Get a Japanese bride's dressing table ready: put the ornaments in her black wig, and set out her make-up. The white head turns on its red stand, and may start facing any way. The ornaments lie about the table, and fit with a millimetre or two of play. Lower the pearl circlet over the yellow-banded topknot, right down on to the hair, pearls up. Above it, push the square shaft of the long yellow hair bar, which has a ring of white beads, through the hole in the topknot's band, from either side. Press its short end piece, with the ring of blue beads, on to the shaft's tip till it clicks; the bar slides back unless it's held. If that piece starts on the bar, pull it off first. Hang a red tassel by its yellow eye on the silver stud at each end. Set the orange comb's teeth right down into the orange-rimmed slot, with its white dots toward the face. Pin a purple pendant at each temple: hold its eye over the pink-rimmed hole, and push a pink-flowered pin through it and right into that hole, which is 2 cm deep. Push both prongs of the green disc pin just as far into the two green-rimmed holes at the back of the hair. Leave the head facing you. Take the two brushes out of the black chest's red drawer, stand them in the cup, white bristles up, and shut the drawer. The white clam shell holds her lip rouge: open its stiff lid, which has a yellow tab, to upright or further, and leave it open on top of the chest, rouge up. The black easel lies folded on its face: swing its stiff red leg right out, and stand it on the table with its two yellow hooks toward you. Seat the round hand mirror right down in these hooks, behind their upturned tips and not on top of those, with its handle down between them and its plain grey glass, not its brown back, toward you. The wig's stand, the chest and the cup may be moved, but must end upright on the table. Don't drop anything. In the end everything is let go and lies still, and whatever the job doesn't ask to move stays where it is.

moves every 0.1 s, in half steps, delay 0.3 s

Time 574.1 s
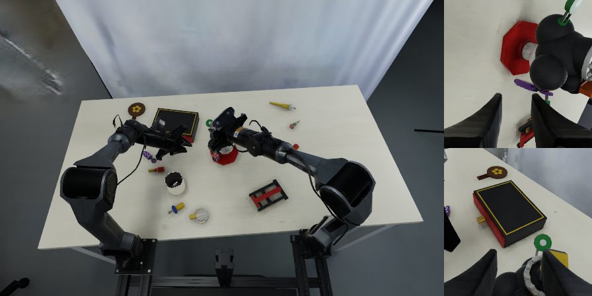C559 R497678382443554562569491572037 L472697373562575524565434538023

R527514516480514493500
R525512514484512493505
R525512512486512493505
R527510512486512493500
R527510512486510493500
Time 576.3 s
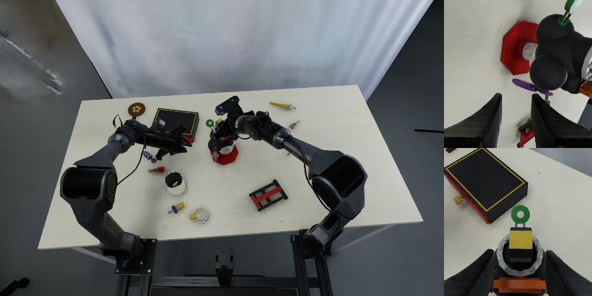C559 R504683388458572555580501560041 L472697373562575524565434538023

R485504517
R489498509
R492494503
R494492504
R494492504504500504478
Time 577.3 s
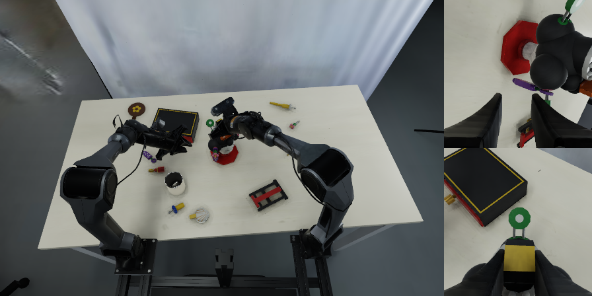C559 R502689393459572556580499560022 L472697373562575524565434538023

R498496502
R498496502
R498496502502506502490
R498496502502510504490
R500496502500518502490
R502496504500522502490
R504498504500530502490
R506496504500534500490
R508496505500540502490
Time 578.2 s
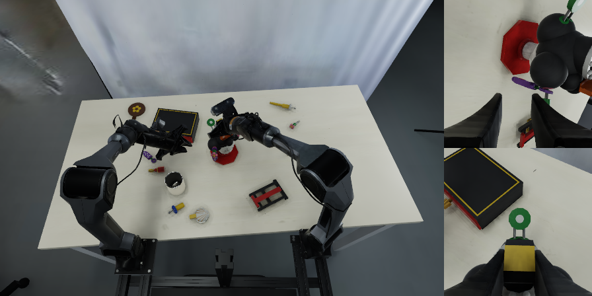C559 R502689393463571559585500553022 L472697373562575524565434538023

R512496505500544500490
R514496505500548500490
R516496505500550500490
R516496505500550500490
R518496503500552500490
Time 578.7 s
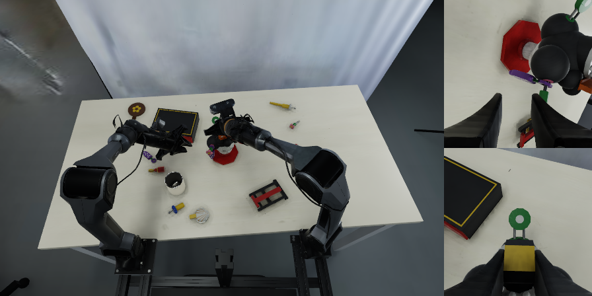C559 R503689394477571566595500533022 L472697373562575524565434538023

R520496501500552500490
R522496499500554500490
R522496498500554500490
R524496496500554500490
R522496496500548500490
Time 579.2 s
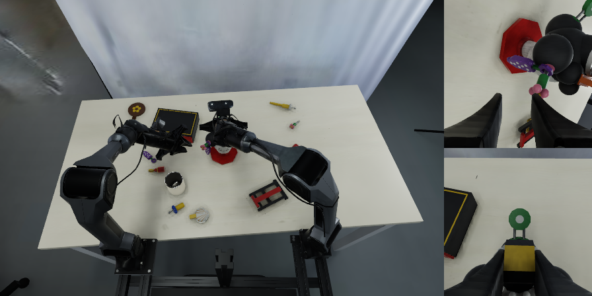C559 R504689395499571570600500501022 L472697373562575524565434538023

R520494493500542498490
R516494495500530498490
R514494495500518498490
R512496495500510498490
R512494495500508498490
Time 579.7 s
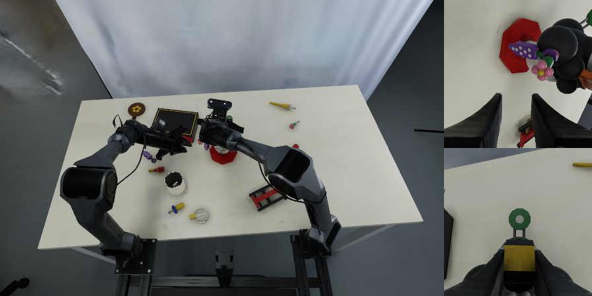C559 R506689394519571568596500473022 L472697373562575524565434538023

R512494495500508498490
R512494495500508498490
R510494497500508498490
R510496497500506498490
R508496497
R508496497
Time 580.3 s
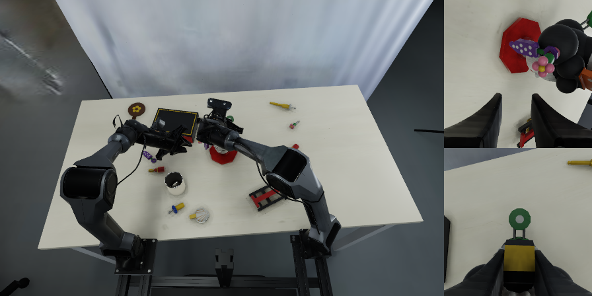C559 R506689394521571567595500470022 L472697373562575524565434538023

R506496498
R506496498
R506496498
R506496500
R504498500
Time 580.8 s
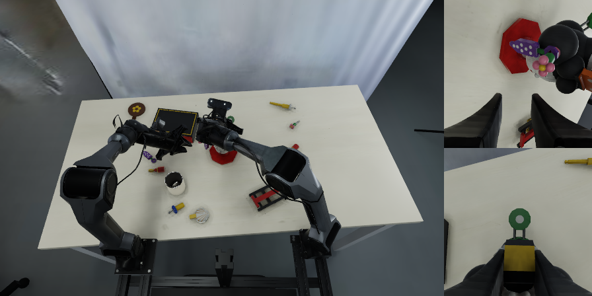C559 R506689394522571567595500468022 L472697373562575524565434538023

R504498500
R504498500
R504498500
R504498500500500500509
hold
R502498500500500500514
R502498500500500500507
hold
R494510504
R496510504
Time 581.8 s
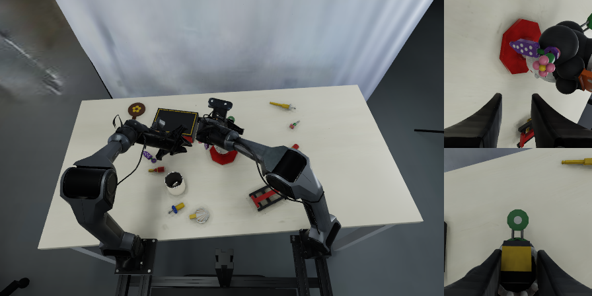C559 R507687394523571566594500467030 L472697373562575524565434538023

R496510504
R496508504
R496504498500498500507
R495498492500500498507
R495482480502496504505
R496468470503492512500
R514450465501498518500 L508494507504506506500
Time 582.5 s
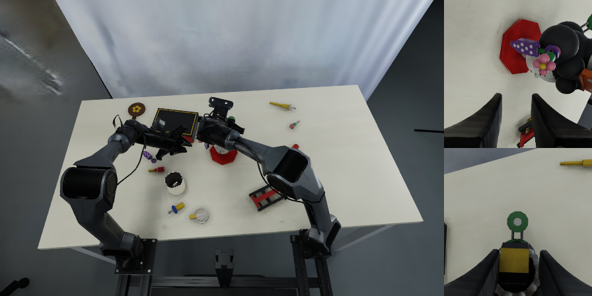C559 R507687394523571566594500467034 L472697373562575524565434538023

R533438464498504524500 L515490511507512511500
R532452472497508520500 L515488513507512511500
R546458475495512520500 L519484519509514513500
R556464476493514520500 L520484523511518517500
R564464474491516521500 L522484524511518519500
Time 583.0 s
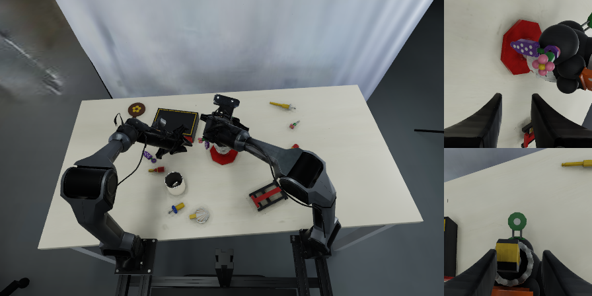C559 R510678389516572568594509468037 L472697374560576523568435534023

R568466469492516526500 L524484524511520521506
R571470463494514528500 L526482526511520521506
R565478462494512526500 L524484526511518521500
R561486460494512530500 L525486522513518521500
R559492456494514532500 L525488520512518523500
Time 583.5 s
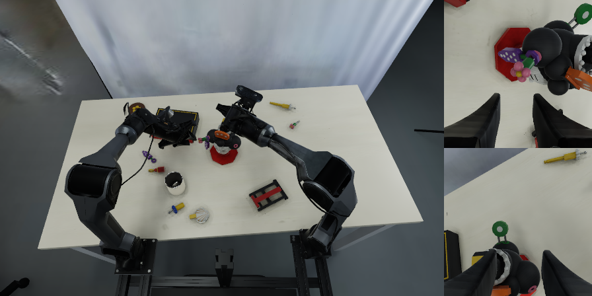C559 R523669386512576564588522457037 L476692378554581524579442519027

R553496457496512528500 L525490516510516523500
R549500457496512528500 L529488516512516527500
R545502457498512528500 L533488516516518529500
R526502470499508520500 L537482519520520533506
R507502484499502514500 L539478521522520534506
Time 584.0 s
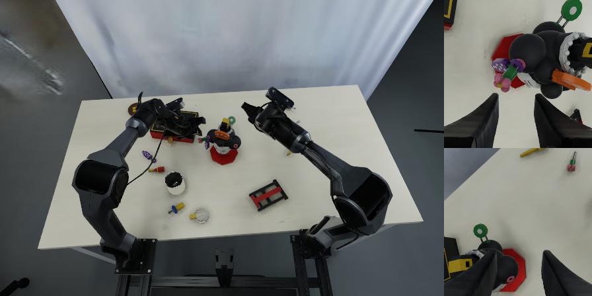C559 R538666377505580560578535447037 L481689382544587524589454503028

R494502494499500508500 L545474523524518534505
R492502495 L552474526526516532500
R492502497 L557478524526514528505
R492502497 L555484520523512522500
R492502497 L549488517517510517500
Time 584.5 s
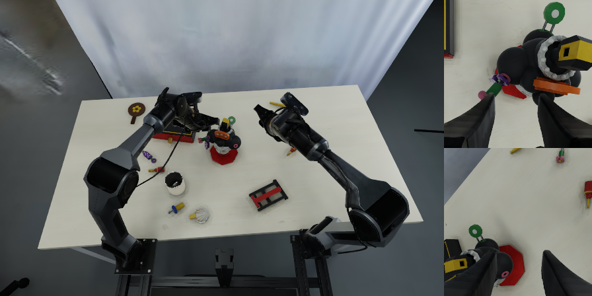C559 R544666373501581559571541443037 L490683385526591533596479482036

R494500498 L541490515513506513500
R496500498 L535492512511504509500
L529494510510504507500
L526494508508504507500
L524494508508502505500
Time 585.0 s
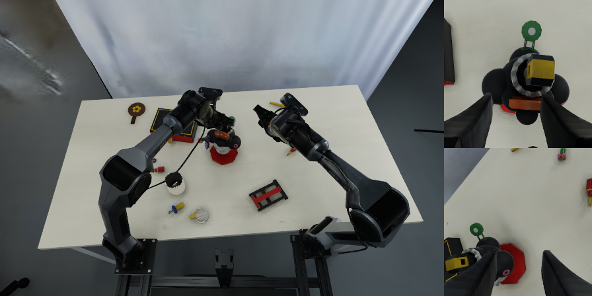C559 R543666373500581559571542443037 L498681388519589542596493473039

L524496508508502505500
L526496508508502505500
L524496508508502503500
L518498507
L512498507
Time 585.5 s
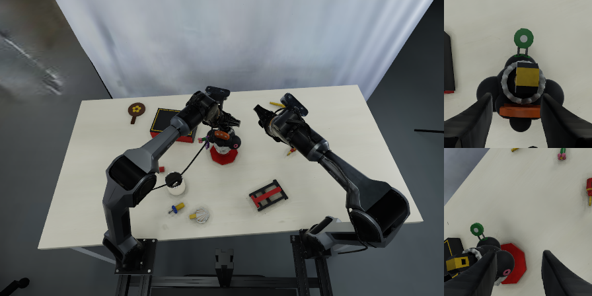C559 R543666373499581559571542443037 L503680389516587546595499470039

L510498507
L510498507
L510498507
L510498507
L510498505
L508498505
L506498502
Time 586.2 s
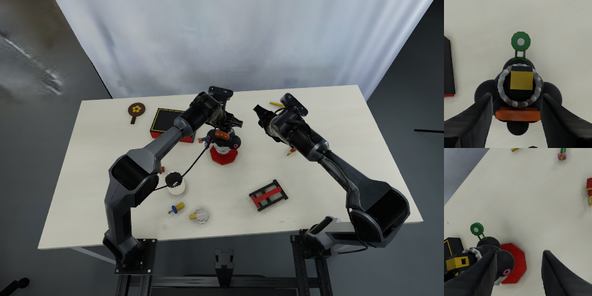C559 R543666373499581559571542443037 L504680389515587547595500469039

L504498502
hold
hold
hold
hold
